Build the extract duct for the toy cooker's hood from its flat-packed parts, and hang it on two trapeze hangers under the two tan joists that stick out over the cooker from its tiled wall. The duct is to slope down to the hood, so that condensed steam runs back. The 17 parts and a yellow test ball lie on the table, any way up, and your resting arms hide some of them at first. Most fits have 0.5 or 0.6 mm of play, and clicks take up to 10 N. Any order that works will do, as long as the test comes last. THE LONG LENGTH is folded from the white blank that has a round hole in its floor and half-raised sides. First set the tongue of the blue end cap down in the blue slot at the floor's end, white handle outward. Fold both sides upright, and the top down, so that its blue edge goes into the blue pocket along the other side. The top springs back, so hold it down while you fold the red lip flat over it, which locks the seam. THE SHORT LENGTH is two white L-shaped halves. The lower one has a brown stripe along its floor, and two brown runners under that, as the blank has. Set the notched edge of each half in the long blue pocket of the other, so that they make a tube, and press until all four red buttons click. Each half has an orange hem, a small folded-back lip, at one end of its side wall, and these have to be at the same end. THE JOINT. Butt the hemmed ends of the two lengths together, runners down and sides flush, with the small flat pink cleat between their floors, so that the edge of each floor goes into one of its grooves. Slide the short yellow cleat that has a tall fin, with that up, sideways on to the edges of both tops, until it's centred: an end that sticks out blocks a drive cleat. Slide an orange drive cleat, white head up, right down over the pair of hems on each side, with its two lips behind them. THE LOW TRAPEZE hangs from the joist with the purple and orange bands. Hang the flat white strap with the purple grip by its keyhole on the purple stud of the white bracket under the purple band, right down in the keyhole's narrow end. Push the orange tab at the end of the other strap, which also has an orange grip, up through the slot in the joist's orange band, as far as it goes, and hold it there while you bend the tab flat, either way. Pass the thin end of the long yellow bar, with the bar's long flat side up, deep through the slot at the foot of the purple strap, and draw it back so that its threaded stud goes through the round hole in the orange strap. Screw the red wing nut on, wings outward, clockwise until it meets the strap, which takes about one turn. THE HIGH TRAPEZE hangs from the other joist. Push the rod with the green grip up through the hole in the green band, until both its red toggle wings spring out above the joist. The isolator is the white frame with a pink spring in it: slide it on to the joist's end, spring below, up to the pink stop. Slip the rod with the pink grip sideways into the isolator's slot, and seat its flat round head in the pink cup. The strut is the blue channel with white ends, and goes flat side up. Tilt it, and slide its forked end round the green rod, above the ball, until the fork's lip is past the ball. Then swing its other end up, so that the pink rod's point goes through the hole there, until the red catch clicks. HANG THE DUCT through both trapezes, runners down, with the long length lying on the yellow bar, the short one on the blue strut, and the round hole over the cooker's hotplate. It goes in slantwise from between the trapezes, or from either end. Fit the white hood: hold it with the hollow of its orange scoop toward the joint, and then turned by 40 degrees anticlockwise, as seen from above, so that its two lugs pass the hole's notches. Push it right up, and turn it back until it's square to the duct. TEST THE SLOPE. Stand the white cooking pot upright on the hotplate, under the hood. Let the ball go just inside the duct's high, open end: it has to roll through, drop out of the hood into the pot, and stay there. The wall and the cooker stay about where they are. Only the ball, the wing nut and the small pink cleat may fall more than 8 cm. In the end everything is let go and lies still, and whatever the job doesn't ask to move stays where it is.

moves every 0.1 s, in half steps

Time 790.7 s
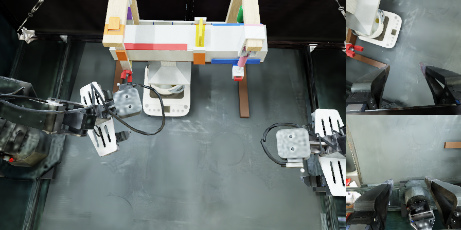C569 R565639275483599500503501600060 L469651304537589528530516406059

L462480456489518515500
L459480453488520516500
L454476447486522520500
L461480455488518516500
L462482453488518516500
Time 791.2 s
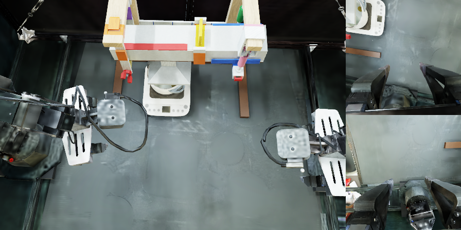C569 R565639275483599500503501600060 L459646295529595514515510402059

L461480455489520518500
L461482455489520518500
L475490469494514511500
L482492473495510510500
L483492475495510510500
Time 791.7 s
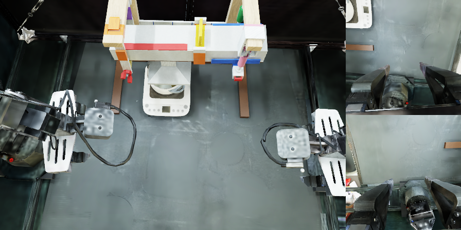C569 R565639275483599500503501600060 L452642288522597506504505400059

L482494473495512510500
L486496478494510508500
L489496478495508507500
L490498482497508508500
L491496481498508507500
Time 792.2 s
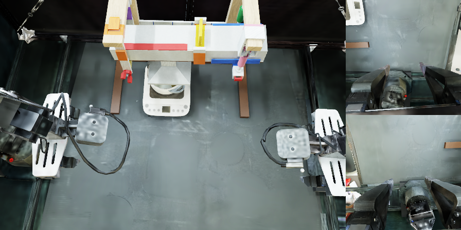C569 R565639275484599500503501600060 L449639285518598501499502400059

L490498482498508507500
L493500482497506505500
L497502487497504505500
L499504490
L501506492
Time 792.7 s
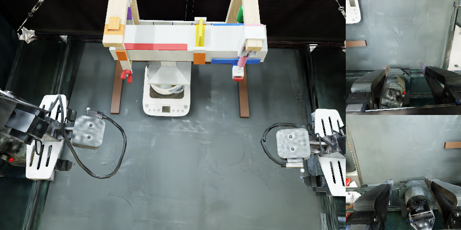C569 R565639275484599500503501600060 L447638283516599499496500400059

L502506493
L503508495
L505506493
L503504495
L503504497
L502502496
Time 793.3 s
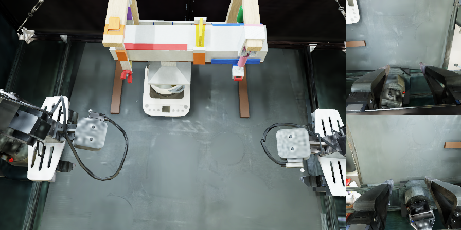C569 R565639275483599500503501600060 L447639283514599499496500400059

hold
hold
hold
hold
hold
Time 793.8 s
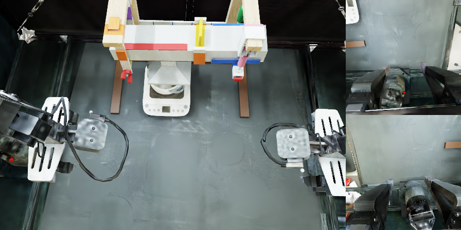C569 R565639275483599500503501600060 L447639282514599499495500400059

hold
hold
hold
hold
hold
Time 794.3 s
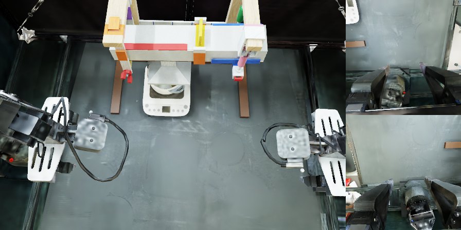C569 R565639275483599500503501600060 L447639282514599499495500400059

hold
hold
hold
hold
hold
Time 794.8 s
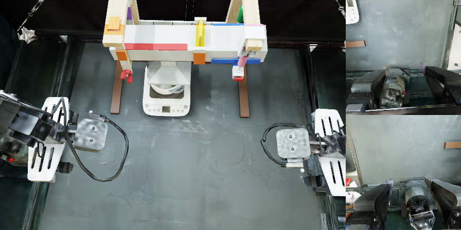C569 R565639275483599500503501600060 L447639282514599499495500400059

done
